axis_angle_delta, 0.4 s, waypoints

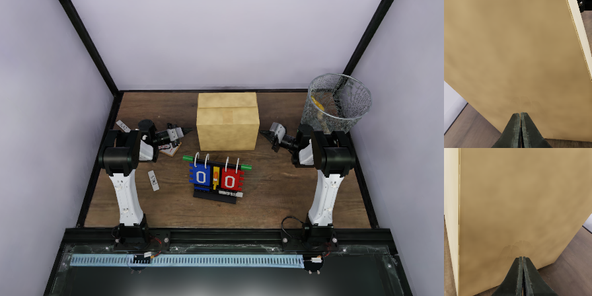R 434 -163 83, 53 84 -15, 84 -47 28, 0. L 440 152 98, 41 -91 -11, -82 -31 -48, 0. Camera -172 3 959, 52 1 -86, 0 -100 -1

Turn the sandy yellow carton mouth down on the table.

left position: -0.3 -1.2 -1.7; rotation: -0.11 0.23 -0.97 4.4
